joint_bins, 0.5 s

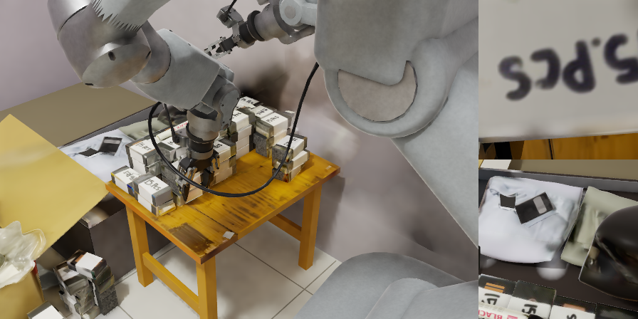R joints -72 82 30 101 5 -33 -9, 542 -196 256, 81 14 -57, 16 -99 -2, 100. L joints 19 -77 68 -67 -113 14 -52, 398 -2 22, 19 -2 -98, -9 -100 0, 57. Camera -244 595 679, 54 -64 -55, -76 -65 0

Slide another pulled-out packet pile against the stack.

128 128 128 128 128 128 128 255 128 128 127 128 128 129 128 142
